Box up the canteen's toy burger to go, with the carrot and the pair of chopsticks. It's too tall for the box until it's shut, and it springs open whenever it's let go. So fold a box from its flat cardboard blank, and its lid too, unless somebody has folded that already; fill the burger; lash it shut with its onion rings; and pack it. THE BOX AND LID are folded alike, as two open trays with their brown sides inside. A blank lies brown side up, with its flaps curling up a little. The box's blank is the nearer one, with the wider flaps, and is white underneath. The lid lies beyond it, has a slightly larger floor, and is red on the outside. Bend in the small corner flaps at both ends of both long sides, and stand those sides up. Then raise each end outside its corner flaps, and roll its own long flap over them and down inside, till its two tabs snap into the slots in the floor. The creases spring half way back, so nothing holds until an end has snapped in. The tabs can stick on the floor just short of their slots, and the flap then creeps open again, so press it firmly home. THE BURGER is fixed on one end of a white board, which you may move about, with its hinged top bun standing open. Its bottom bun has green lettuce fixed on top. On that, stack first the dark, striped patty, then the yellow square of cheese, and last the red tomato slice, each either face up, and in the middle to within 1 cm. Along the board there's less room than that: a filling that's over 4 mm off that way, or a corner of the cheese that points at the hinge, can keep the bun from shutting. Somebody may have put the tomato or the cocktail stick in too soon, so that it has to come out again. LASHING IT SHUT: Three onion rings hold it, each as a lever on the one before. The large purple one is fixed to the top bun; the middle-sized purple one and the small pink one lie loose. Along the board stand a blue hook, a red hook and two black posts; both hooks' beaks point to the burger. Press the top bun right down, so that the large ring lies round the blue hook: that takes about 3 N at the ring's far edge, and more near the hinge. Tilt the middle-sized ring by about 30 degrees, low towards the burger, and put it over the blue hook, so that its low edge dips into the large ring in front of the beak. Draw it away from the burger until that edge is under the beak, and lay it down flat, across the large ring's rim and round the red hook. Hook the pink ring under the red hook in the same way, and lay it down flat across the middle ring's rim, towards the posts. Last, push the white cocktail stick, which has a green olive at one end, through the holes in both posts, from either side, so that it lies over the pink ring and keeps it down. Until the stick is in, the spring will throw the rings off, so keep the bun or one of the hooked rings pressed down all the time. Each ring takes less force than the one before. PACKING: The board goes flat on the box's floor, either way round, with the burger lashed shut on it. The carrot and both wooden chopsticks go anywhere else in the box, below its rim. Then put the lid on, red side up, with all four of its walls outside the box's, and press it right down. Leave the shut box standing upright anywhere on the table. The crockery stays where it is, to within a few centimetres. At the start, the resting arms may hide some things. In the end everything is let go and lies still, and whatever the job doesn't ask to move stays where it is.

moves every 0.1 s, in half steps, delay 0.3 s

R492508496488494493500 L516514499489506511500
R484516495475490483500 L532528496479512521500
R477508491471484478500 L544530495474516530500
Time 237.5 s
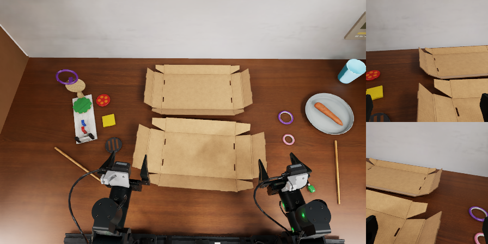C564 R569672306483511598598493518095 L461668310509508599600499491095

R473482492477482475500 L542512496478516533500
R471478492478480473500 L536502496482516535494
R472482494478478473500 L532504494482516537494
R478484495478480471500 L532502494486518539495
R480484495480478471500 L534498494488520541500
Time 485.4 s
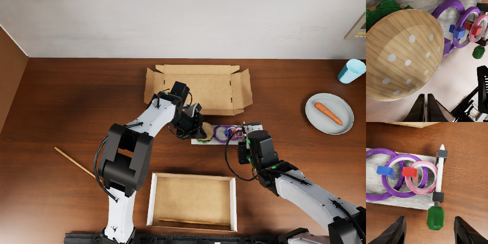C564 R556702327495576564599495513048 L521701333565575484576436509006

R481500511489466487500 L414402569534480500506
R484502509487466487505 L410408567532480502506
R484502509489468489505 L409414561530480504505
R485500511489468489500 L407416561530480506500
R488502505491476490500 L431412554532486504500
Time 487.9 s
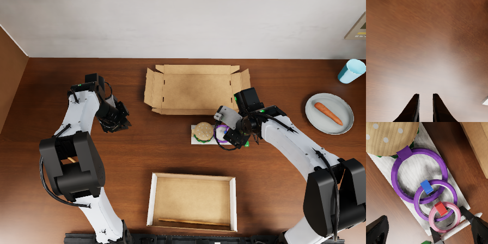C564 R546699335488596525554485583077 L450700343531595505579471553013

R480506503492474492505 L418438495519486517505
R478506499489472491505 L415440489517484517505
R476508501487468489500 L403442482515482519500
R482508501490474493500 L417440489517484517500
R484508503491474490505 L419440485515486517500
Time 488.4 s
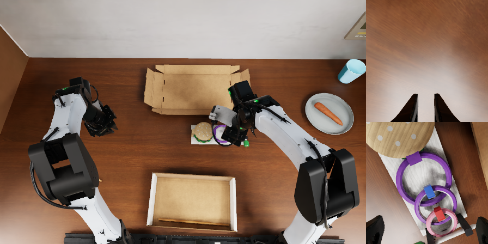C564 R544699336490598517540488591084 L437701339523597504576479562017

R484506501489472489505 L419442479513484517500
R480508503487468487500 L404444469511482519500
R484510503491474488500 L421444479515486517500
R486510503491474488506 L423444476513486519505
R488508503489472487506 L420444471513486519505
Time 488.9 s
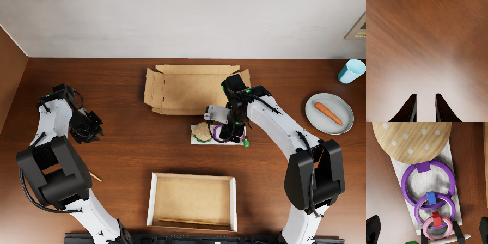C564 R541698337493599508524494597090 L423702332516599501570488571018

R486510505489470487500 L412446465511482521500
R488512503493474488500 L422444472513486519500
R492512498495482490500 L433444478513488519500
R498510496498490492500 L439444483513490517500
R498510494498494494500 L441444483513490517500
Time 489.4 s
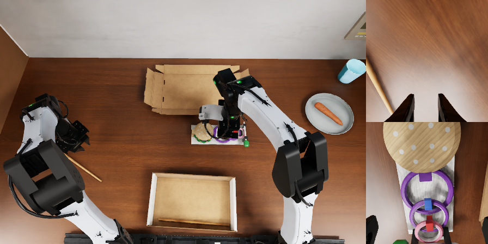C564 R538698339497600501507499600094 L410704322509599495562498579022

R500512494496496494500 L443444485515490515500
R500512494496496494500 L449446491515492515500
R498510494 L456446493515494515500
R500506496 L460446494515494513500
L460446496517494513500
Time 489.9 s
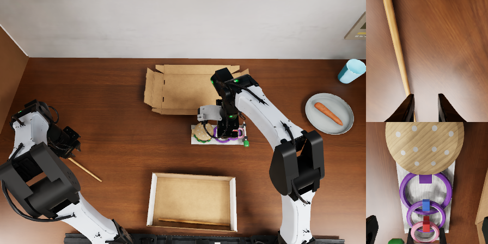C564 R538698339499600501503499600094 L404704317506600492558503582022

L458446496517494513500
L458448496517494513500
L462446500517496513500
L468446504517496513500
L470446508519498513500
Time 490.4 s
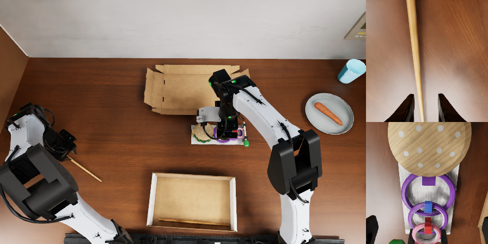C564 R538699339501600500502500600094 L400704314504599490555506583022

L472446508519498511500
L474446507519498511500
L473444510519498511500
L476448509517498511500
L485460511514500507500
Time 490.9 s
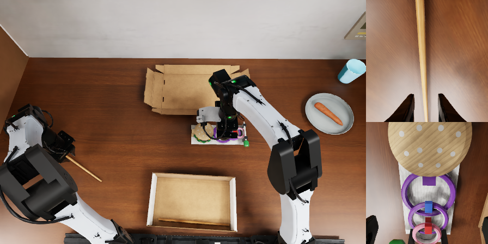C564 R538699338501600500502500600094 L399704313504599490555507583022

L491474513510500505500
L493488510506500502500
L495492510
L496494508
L498498506
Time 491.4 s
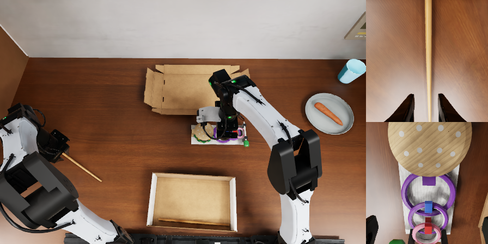C564 R538699338501600500502500600094 L397699313499600495554504584022

hold
hold
hold
hold
hold
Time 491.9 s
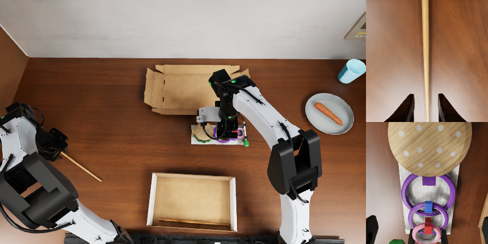C564 R538699338501600500502500600094 L396698314499600497554503584022

R486516499 L510530493
R472532500 L519558487
R466540496 L533572474
R468542494 L540574466492500494500
R478538493 L537566474494500496500
R488534493 L533554476
R495544486 L527544480494500498500
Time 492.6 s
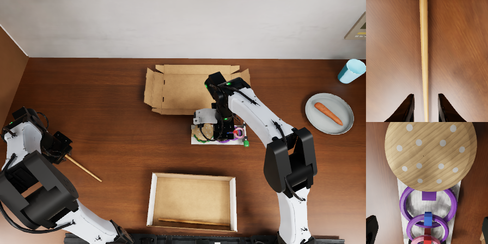C564 R535703339501600499500501600094 L397705314498600499554502584022

R499552482494502498500 L523536485
R501552478494502496500 L521532487494500496500
R501546478494502496500 L521530485494500496500
R501536480496502498500 L521528487492500496500
R501532482 L523528485492500494500
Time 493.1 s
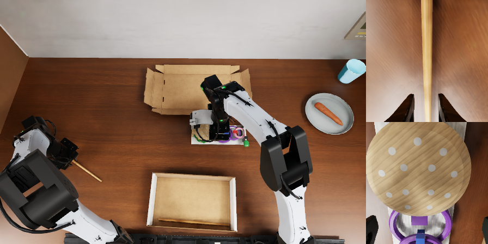C564 R533708340500600502501498600094 L398713312497600500554501584022

R501532480494502498500 L523524485492500494500
R501534482494502498500 L523524485492500494500
R501536482494502496500 L523526485492500494500
R503536480494502496500 L523524485492500496500
R503530480496502496500 L517520489492500496500
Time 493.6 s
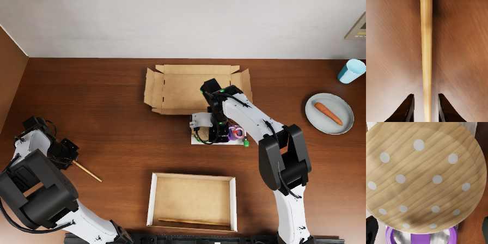C564 R532712340500600502501498600094 L398713312497600501554501584022

R503524480 L512514493
R501520480 L504510494
R501516482 L502508496
R501516482 L502504496
R501516484 L502504496
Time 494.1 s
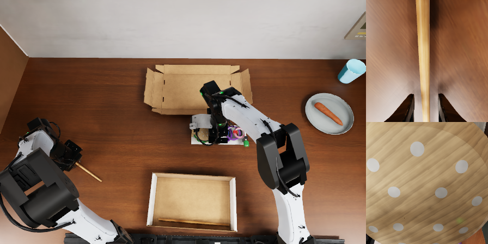C564 R533715340500600501501499600094 L401716311499600498554502584022

R499512486
R500506492
R500502496
hold
hold
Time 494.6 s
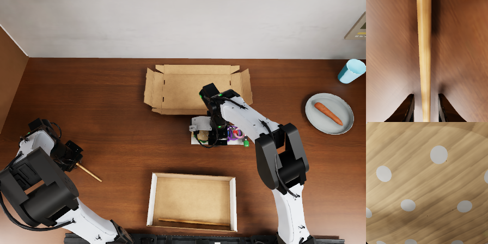C564 R533716338501600500501500600095 L401717310499600497554503584022

R502500498498500500460 L500500500500500500477
R502500498498500500460 L500500500500500500477
R502500498498500502460 L500500500500500500494
R502500498498500502460 L500500500500500500494
R502500498498500500460 L500500500500500500494
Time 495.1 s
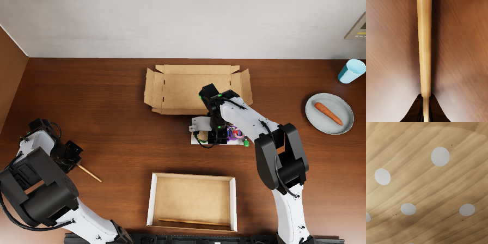C564 R533717338502600500502500600080 L401717310499600497554503584006

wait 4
R495466490 L500454500
R491430482 L500408500
R487396477 L498368508506500504494
R479366483506500504490 L487342525517500511494
R464346504521498511490 L488368529521514513494
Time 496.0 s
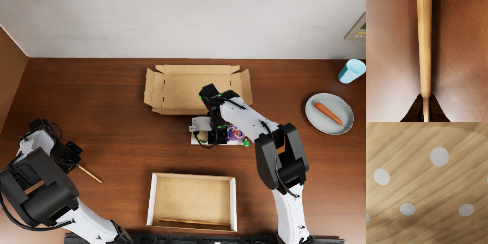C564 R533716337502600498502502600080 L403715308502600493554505584006

R460356530531500516490 L490416527519514511494
R460348530533500518490 L499446514512526507494
R469368526527502514490 L501458510510526505494
R464378502525500513490 L505452510512536505494
R455384487525500515490 L508448508512544505494
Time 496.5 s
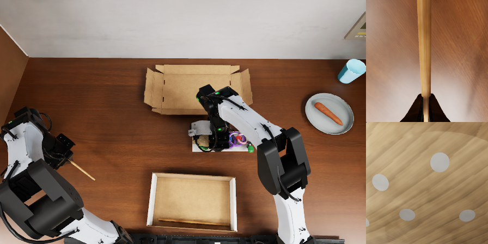C564 R533707328507599489502511599080 L403697308501600493557505582006

R448392463525500515490 L512452505512550505494
R449404445523502513490 L512458503512550505494
R457424442519504511490 L514466499510544503494
R457438440517504511490 L518472495508542504494
R457444442517506511490 L518474495508542504494
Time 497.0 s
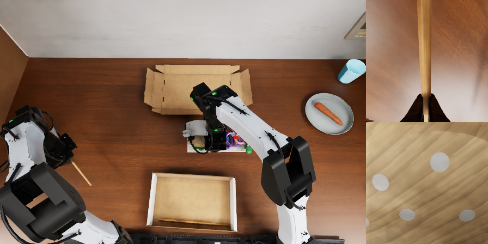C564 R528697322506599492500508600080 L406694308500600494573504569006

R454442439517506511490 L518474495508542504494
R452440437517506513490 L518472493508542502494
R450440437517506515490 L518474491508542502494
R452442437517506515490 L518476493508542502494
R452450437515508515490 L518476493508542504494
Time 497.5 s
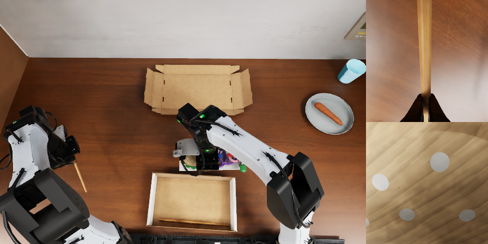C564 R520695305508599492499508600080 L410693307500600495588502548006

R452458435515508515490 L518476493508544504494
R454464437513510515490 L518476493508542504494
R454474439513514515490 L518476493508542502494
R455482441513516515490 L518478493506542502494
R455488442511518515490 L516478491506542502494
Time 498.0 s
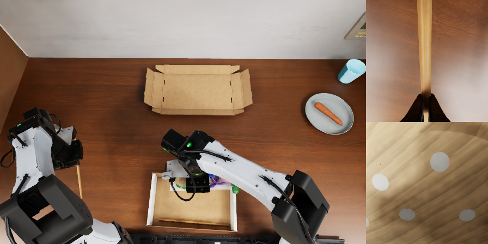C564 R513696289509599494499506600080 L413692305500600496597501526006

R466476466511514515490 L520478491508548504494
R475462489509512516490 L521478487508552504494
R480454507509508516490 L523478487508556502494
R481452511511506517490 L523480487508558502494
R479452511511504517490 L523484487508560502494
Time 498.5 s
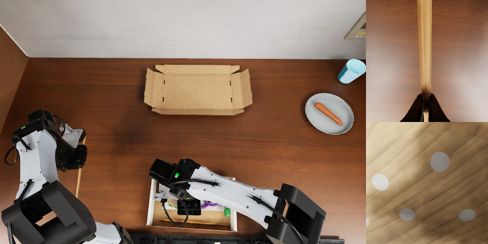C564 R508701277509599495504504600080 L417692303500600496600500504006

R481452511509502518490 L525484487508562502494
R481456511509502516490 L523484485506562502494
R484468509507500512490 L523484485506560502494
R486482509504500508490 L523484485508560502494
R488488507 L523486487508560502494
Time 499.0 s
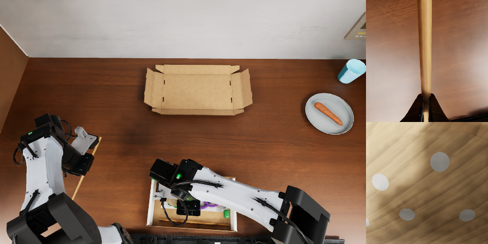C564 R508699277506600497507502600080 L422691299500600497596499471006

R488490507 L523486487508560500494
R490490507 L523488485506560500494
R492492504 L521490485506560500494
R496496502 L521490487508562500494
L521490485508562500494
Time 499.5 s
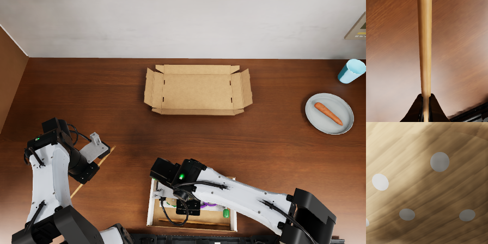C564 R507696278503600499508501600080 L426692296500600498581499441006

L523490485508562500494
L521492487508558500494
L517492489508552500494
L516492491506546500494
L516492491506542500494
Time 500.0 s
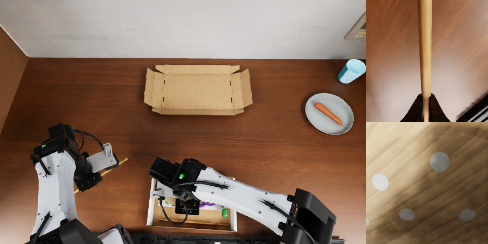C564 R506696278502600499508501600080 L431692292501600498555498417006

L516492491508542500494
L516492491508540500494
L512490495508532500494
L508490500506522500494
L506490502506514500494
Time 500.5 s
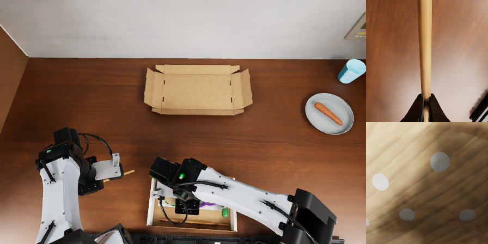C564 R506696278502600499508501600080 L434693289501600498533498406006

L504492502506508500494
L504490502506506500494
L504490502506506500494
L504492502506504500494
L504496502
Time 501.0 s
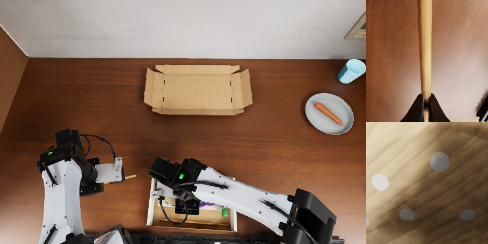C564 R506696278502600499508501600080 L435693288501600499523499403006

L504498502
hold
hold
hold
hold
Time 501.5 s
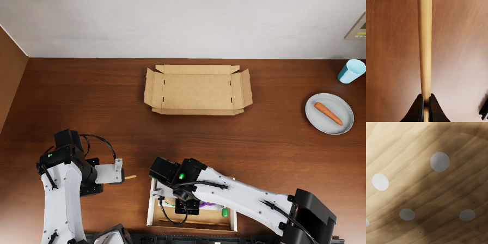C564 R506696278502600499508501600080 L435692289500600501522501402006

hold
hold
hold
R500530500
R498558502
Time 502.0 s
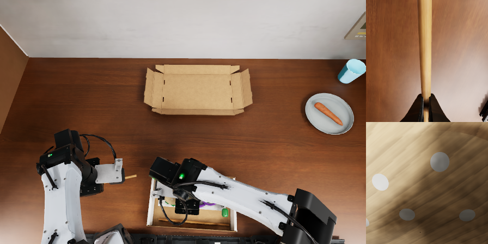C564 R506696278502600499508501600080 L435692289501600501522501402006

R508566498
R533584486493500484490
R539592484491500480490
R533592486491500480490
R535588484489498481490
R537582484491498480490
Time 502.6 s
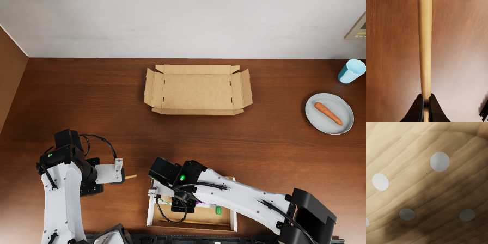C564 R501700281493600504508497600080 L435692289501600501522501402006

R539576484491500480490
R539572484491500480490
R539568484491500480490
R539568484491500480490
R539568484491500482490
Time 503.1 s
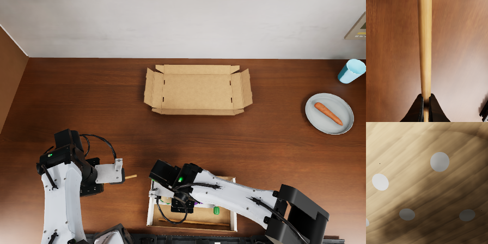C564 R500707281494600503507497600080 L435692289501600501522501402006

R539568482491500482490
R543562482491500480490
R543556482491500480490
R541552482491500480490
R539552484491500482490
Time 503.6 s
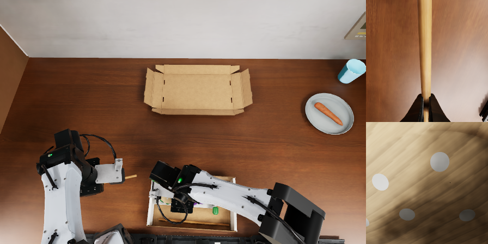C564 R500710281494600504507497600080 L435692289501600501521501402006

R539552484491500482490
R539552484491500482490
R535544484491500482490
R522524491495500490490
R512512495
R512510495
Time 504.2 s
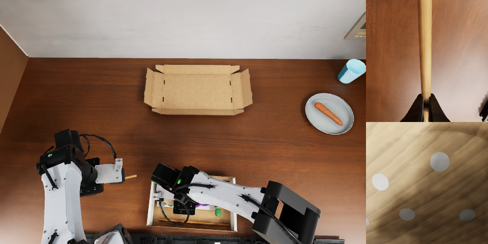C564 R503714280498600501507499600080 L435692289501600501521501402006

R510508495
R506506498
R502504498
R502504498
R502504498
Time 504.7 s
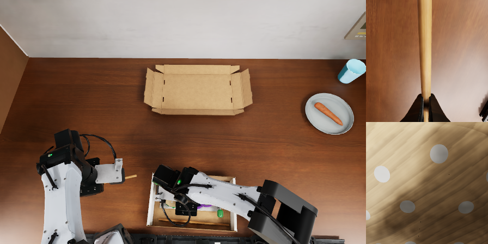C564 R505716279501600500507500600080 L435692289501600501521501402006

R502502498
R502502498
R502502498
R502502500
R502502500
hold
hold
R502502500500500498514 L500500500500500500504
R502502500500500500508
R500502500500500500506
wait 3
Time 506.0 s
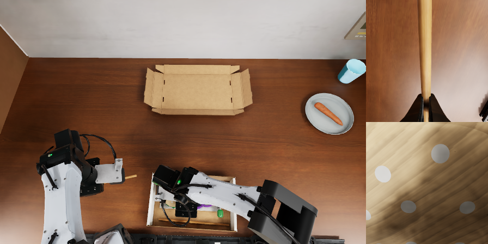C564 R505716279501600500507500600088 L435692289501600501521501402006

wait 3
R502478498
R502454498
R498430502
R481408511505500510500
R469386516507500516500
R461372520509500522500
R459376520509500522500
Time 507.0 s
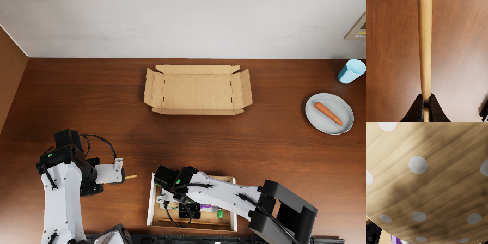C564 R510714277509600497507503600088 L435692289501600501521501402006

R468394536509504522500
R479412549509506520500
R490426571509510520500
R497436584511510519500
R499442592511510517500
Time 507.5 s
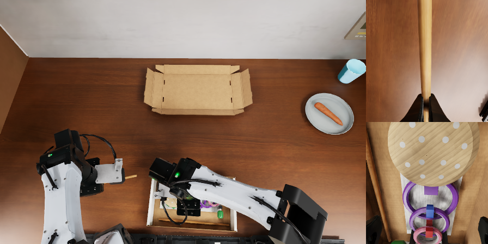C564 R509699279509600497508502600088 L435692289501600501521501402006

R498452568509504514500
R498458570509504512494
R504466576509504510494
R509466588509506510500
R506466572509504510500
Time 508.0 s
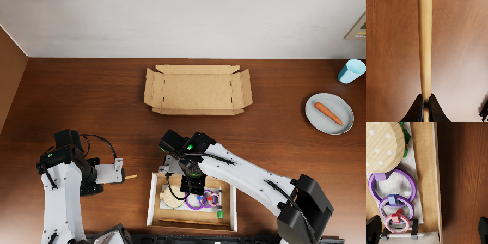C564 R512692293504600499517500598086 L435692289501600501521501402006

R510466572510504507500 L526500491494504500500
R516466575510506507500 L553500481490510499500
R521466587510508507500 L569500472488510501500
R518468571508506508500 L549504477492502500500
R520470569510504507494 L547504477490500503500
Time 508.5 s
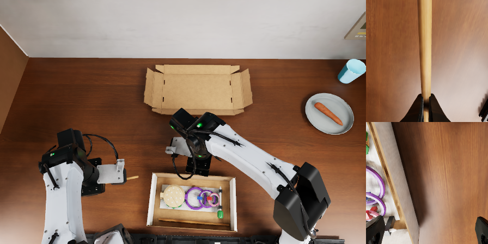C564 R516691306503600500523499597082 L438691288502600499518499402006

R528470571510506505494 L555506473488500501500
R533468580510506505500 L568506468486504501500
R528470569510506505500 L549506475490498501500
R532470566512504503500 L551504477490496501500
R538470568512506503500 L561504472488498501500
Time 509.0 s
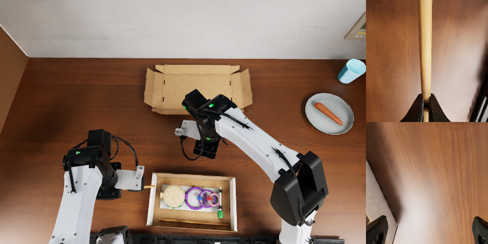C564 R524690321502600501532499595077 L453691282501600491506491401006

R544470576512506503500 L572504470486502499500
R538472564510506503500 L555506477488496499500
R542472562512504501494 L557506477486496499500
R548472561512504501494 L565506474484498499500
R554472569512506501500 L577506472482500499500
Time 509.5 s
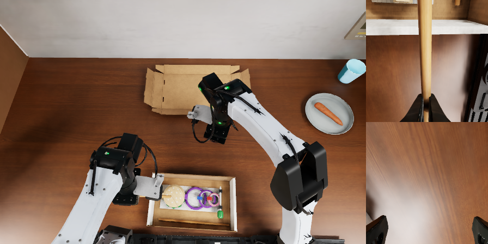C564 R532690331501600502538497593077 L464691278499599486498486401006

R545472558512504501500 L559502483488496499500
R549476555512506501500 L561500486492492496500
R555474555512506501500 L571500486496492496500
R564474560512506501500 L583504483496492496500
R553474551512504501500 L568502490498488498500
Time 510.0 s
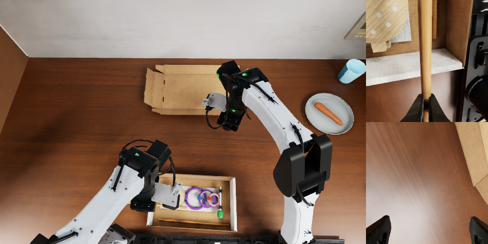C564 R543690341502600504544496590072 L475692272497597477493477403006

R555476547510504499494 L568504492500486498500
R559476549512504499494 L576506490500488496500
R567478552512506499500 L587508485500488496500
R557476543510504499500 L567506488498488498500
R562476540512506497500 L567506488498486498500
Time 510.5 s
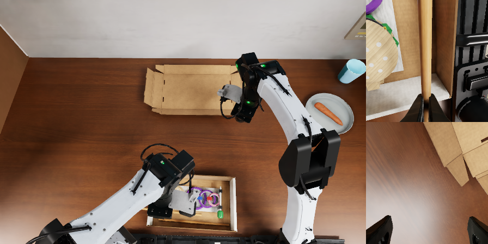C564 R555690349502600505549494587067 L487694267496597476491475404006

R566476540512506497500 L575508488500488498500
R575478544512506497500 L589510483500490498500
R560478539512504497500 L567508488498490498500
R566480534510504497495 L542504496498488498500
R570478532510506497495 L524500503498490498500
